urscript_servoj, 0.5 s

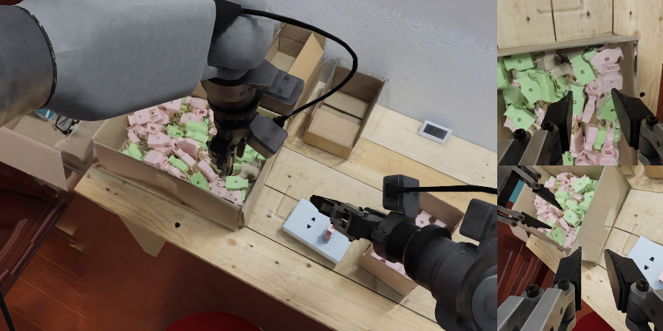R joints 1 52 -58 75 107 -29 -8, 587 23 175, 26 75 -61, 43 -66 -62, 23. L joints -34 -82 124 -47 -66 11 57, 606 178 123, -6 1 -100, -100 1 6, 34. Camera 318 3 837, 38 19 -91, 45 -89 0
servoj([0.0159, 0.9026, -1.0071, 1.3152, 1.8648, -0.5112, -0.1476]) # right
rq_move(197) # right
servoj([-0.5952, -1.4346, 2.1624, -0.8117, -1.1589, 0.1959, 0.9973]) # left
rq_move(169) # left

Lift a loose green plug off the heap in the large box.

servoj([0.0948, 0.9589, -1.0809, 1.1972, 1.9335, -0.5679, -0.2553]) # right
rq_move(194) # right
servoj([-0.5019, -1.4485, 2.1235, -0.6325, -0.9983, 0.0338, 1.1206]) # left
rq_move(167) # left
